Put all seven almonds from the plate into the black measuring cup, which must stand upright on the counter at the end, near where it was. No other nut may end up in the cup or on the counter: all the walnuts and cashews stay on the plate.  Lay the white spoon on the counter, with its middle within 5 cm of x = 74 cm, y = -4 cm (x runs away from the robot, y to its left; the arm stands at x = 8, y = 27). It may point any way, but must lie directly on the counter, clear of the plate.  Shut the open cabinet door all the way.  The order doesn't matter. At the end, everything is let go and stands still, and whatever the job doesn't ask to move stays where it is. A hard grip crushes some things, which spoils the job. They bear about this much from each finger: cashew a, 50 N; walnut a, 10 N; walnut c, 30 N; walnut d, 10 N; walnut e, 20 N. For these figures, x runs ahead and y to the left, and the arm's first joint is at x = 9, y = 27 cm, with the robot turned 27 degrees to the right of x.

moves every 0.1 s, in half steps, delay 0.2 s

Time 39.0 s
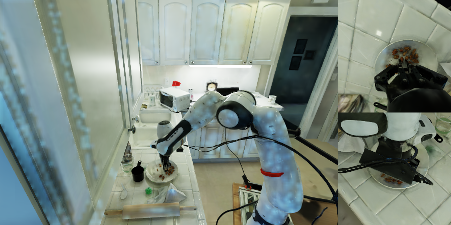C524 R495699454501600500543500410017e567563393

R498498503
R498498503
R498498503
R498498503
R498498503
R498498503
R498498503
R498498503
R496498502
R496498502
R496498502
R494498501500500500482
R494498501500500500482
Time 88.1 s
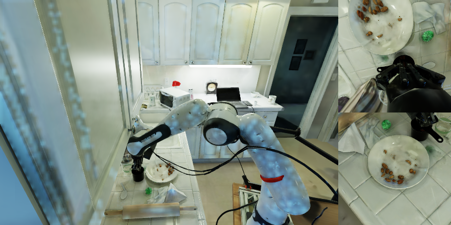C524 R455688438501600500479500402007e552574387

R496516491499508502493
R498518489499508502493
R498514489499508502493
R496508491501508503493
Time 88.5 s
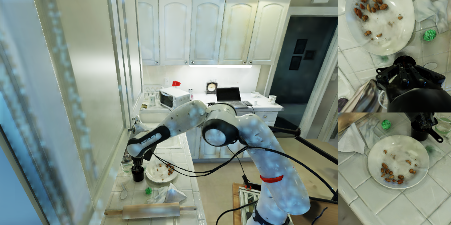C524 R455691438501600500479500402007e551575387

R496502491501508503493
R498498489501508503493
R498496489501506503493
R498496489499506502493
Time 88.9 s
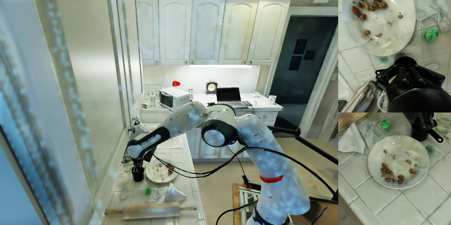C524 R455692438501600500479500402007e550576387

R498496489499508502493
R499496490499508502493
R499496490499506502493
R499496490499506502493
R499496490499506502493
R499496490499506502493
R499496490499506502493
R501496491502506501493
R502496494
R502496494
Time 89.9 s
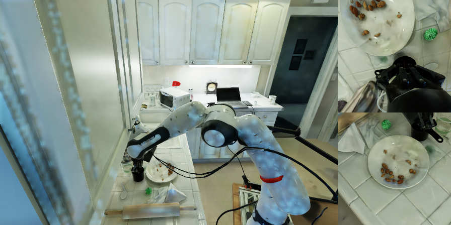C524 R455692438500600499477499403007e550576387

R502496497
R504494498
R503494499
R504494498
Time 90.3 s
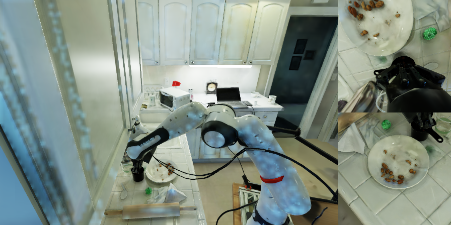C524 R455693437500600500477500403007e550576386

R504494498
R504496498
R504496498
R504494498
R502494497500502500514
R502494497500502500509
R502494497500502500508
R502494497
R502494497
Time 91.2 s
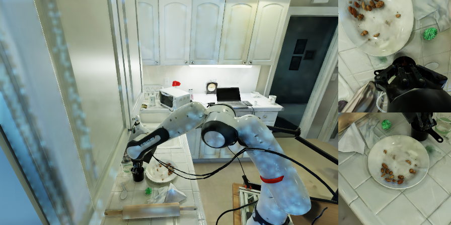C524 R455693437500600500477500403015e550576386

R504494498
R504494498
R504496498
R504496498
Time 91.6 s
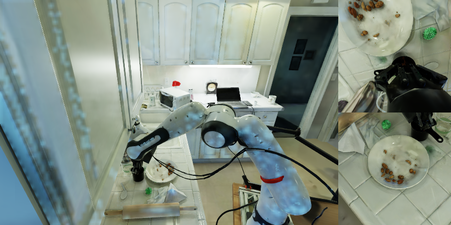C524 R455692437500600500476500403015e550576386

R504498498
R507470497
R509444496
R517420499
R531408501502502497500
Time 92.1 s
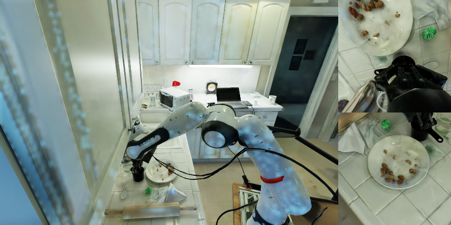C524 R454690437499600501476500403015e551574385

R559430516511510490500
R581456533521518485500
R583480534524518485500
R587494539527518484500
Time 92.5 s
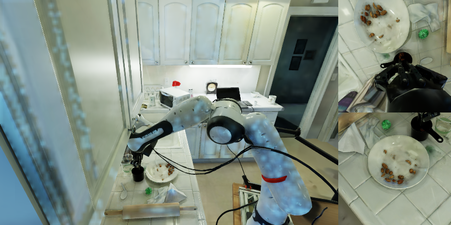C524 R458679440500600505471504404015e555569383

R586498543529520485500
R577498542529518488500
R578498545529518488500
R580496549531518489500
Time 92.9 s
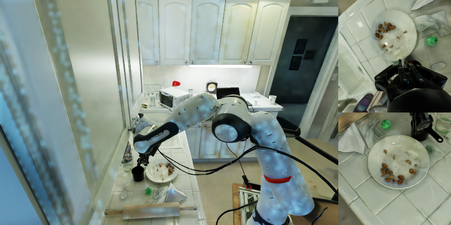C524 R470679447509598517462519410015e558565380

R574494545528518489500
R576496548531518489500
R578496550534520488500
R568498546531516489500
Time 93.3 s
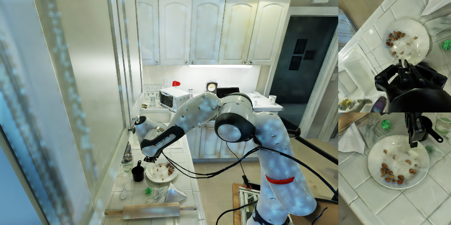C524 R481679454517594529454533418015e560563378

R556518543521510492500
R543532540515506495500
R535540539511502498500
R527542539509500496500
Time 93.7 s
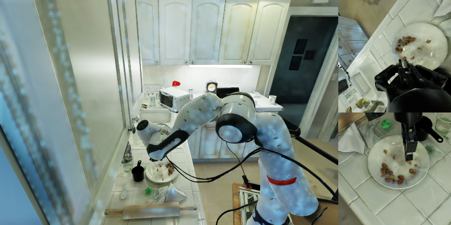C524 R490681460523590537449544426015e560563376

R516532531508500495500
R508530529508498495500
R502528527507496497500
R502528527507496497500
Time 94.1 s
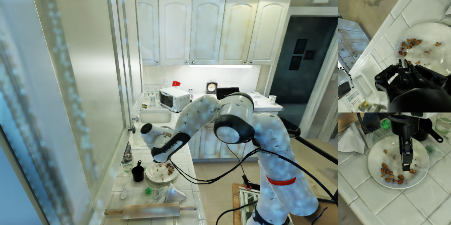C524 R494686463525589538447546428015e559564377

R502526527506496499500
R502524527504496498500
R502522527504496498500
R503522525504496498500
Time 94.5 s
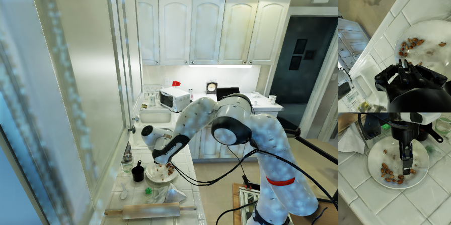C524 R495689464524589539447546428015e557565378

R500522522504496498500
R500518519504496498500
R496514517504496498500
R496510514504496498500
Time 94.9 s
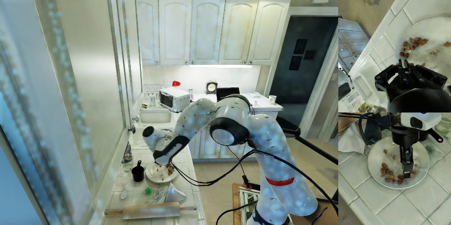C524 R496691466524589539447546429015e557566378

R496508514
R496506514
R496506514
R496506514
R496506514
R496506514
R497506512
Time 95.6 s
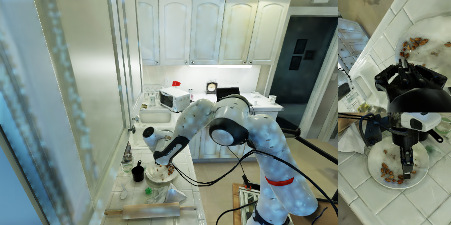C524 R496691466524589540448546429015e556567378

R496506510
R494504506
R492502502
R492500502
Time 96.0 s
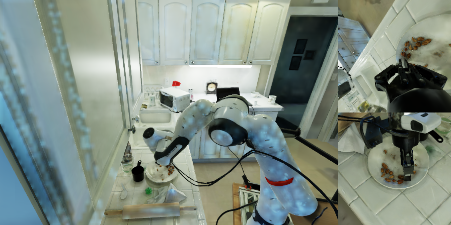C524 R496692467525588541449548429015e556567379

R493500503
R496500502
hold
hold
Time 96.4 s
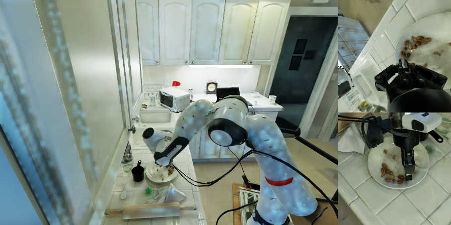C524 R495692467524588541449548428015e556567379

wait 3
R504502500
R503506502
R506512506
R506516506
R505516508
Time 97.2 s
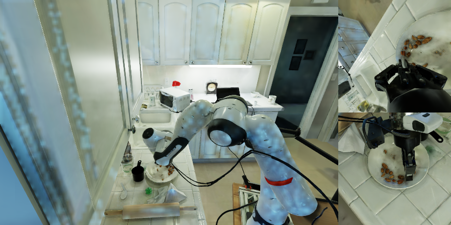C524 R495693468524588541449548429015e555568379

R501514506
R503510502
R504508498
R508506495
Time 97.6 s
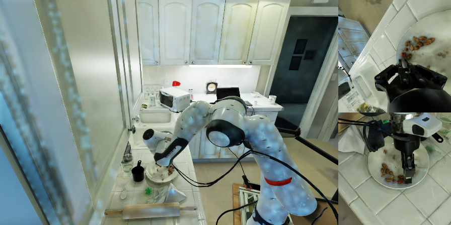C524 R497695469526587541449548429015e554569380

R512506493
R516506489
R518504487
R520502484
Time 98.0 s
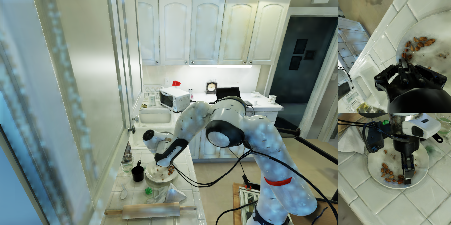C524 R498695468526587541449549429015e554569380

R522502483
R522502483
R522502483
R519502486
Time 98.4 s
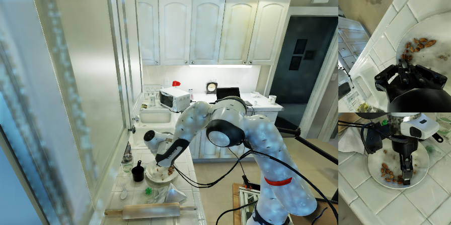C524 R498696468526587542449549429015e555569380

R519500486
R518500487
R518500487
R518500487
R518500487
R518500487
R515500488
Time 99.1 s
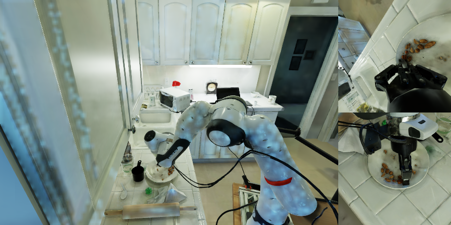C524 R499696468525587542449549429015e555568380

R513498491
R506498494
R501498498
hold
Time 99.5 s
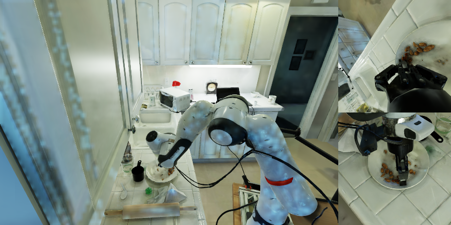C524 R501696466525588541449548428015e556567379

R497496501
R497496501
R497496501
R496496502
R496496502
R496496502
R496496502
R496496502
R500496500
R504496498
R505496496
R506496494
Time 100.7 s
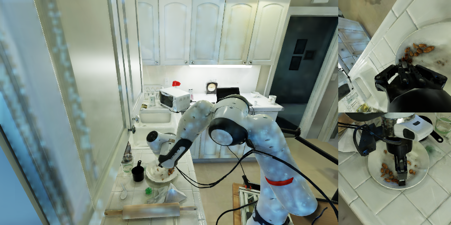C524 R501696466525588541449548429015e556567379

R504496493
R503496495
R502498497
hold
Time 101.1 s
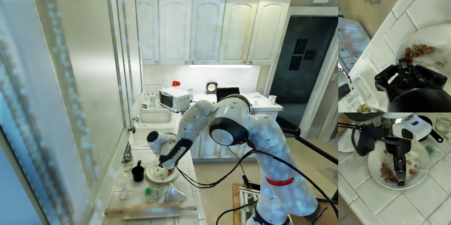C524 R502696466525588541449548429015e557566379

hold
hold
R500498500500500500484
R500498500500500500484
R500498500500500500487
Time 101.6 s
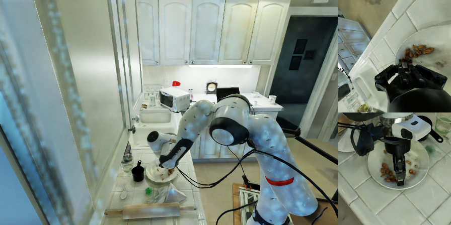C524 R502696465525588541449548429012e557566378

R500498500500500500493
R500498500500500500493
R500498500500500500493
hold
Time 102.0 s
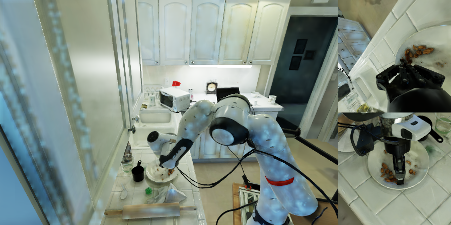C524 R502696465525588541449548429006e557566378

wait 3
R490480489
R482460479
R460448465493502503493
R444444457485502505493
R440452457481504507493
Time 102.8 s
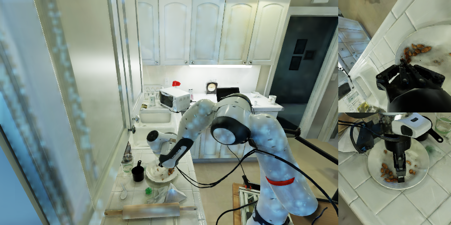C524 R499693464523588541449547428006e558564378

R429460455476504508493
R424468456473502509493
R418470457473500509493
R435480468477498507493
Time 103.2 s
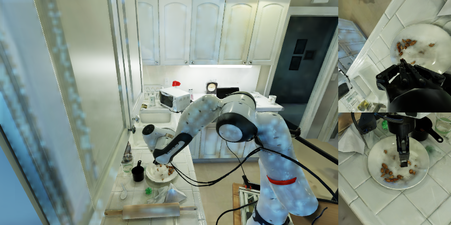C524 R490685457518592534444539427006e561562377

R433482467477498507493
R427484463474500507493
R416482456470500509493
R429488466475498505493
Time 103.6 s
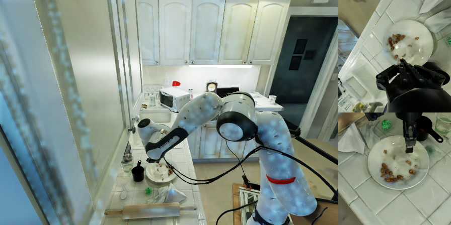C524 R481681452513596526441529425006e561562378

R424498466477498507493
R417508463474498507493
R404512457472498511493
R419516467476496508494
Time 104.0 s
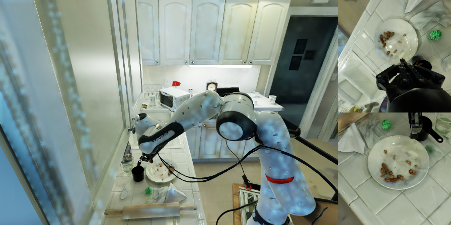C524 R471676446508598517439518423006e560564379

R417520466476496508493
R414524464473496509494
R425524469474496507493
R440534478481496504493
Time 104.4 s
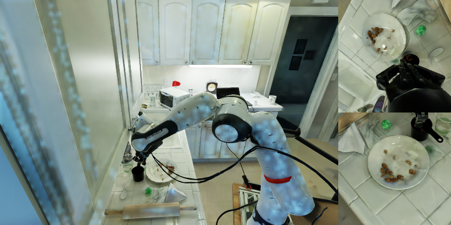C524 R460676441502600509437508423006e557567381

R456544486485496502494
R471556489488496500493
R479562489488494500494
R482560491490494501494
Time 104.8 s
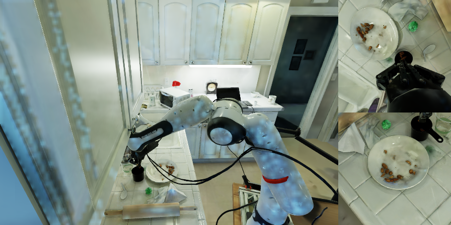C524 R455680439500600504437503423006e553571382

R480546494491494504494
R479540496492496505494
R482536495492496505494
R482536495492496505494
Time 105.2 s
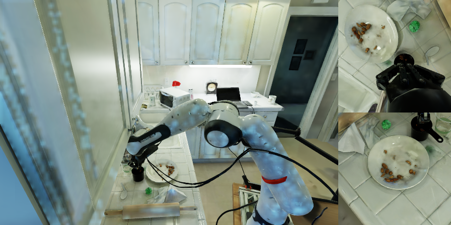C524 R456685438502600503437504423006e551573383

R483536494492496505494
R484538492492496505494
R487540491492496505494
R487536491492496505494
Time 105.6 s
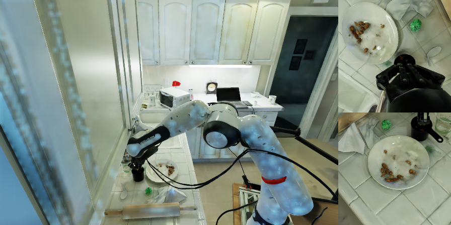C524 R456688438502600503437504423006e551574383

R487530491492496505494
R485524493492496505494
R485520493492496505494
R485520493492496505494
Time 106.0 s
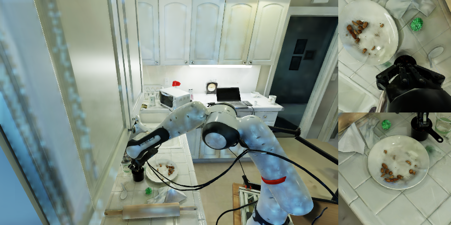C524 R456690438502600504437504423006e550575383

R487520491492496505494
R487520491492496505494
R489518495492496505494
R490514496493496503494
R489512498493496503494
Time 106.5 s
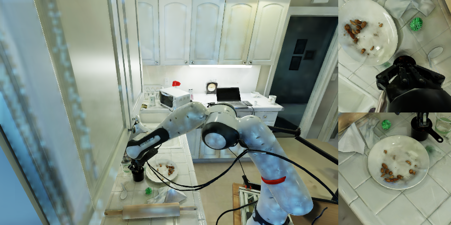C524 R455690438501600502437503422006e550575384

R490512496495496504494
R489512495495496504494
R489512495496498502494
R492512495494498501494
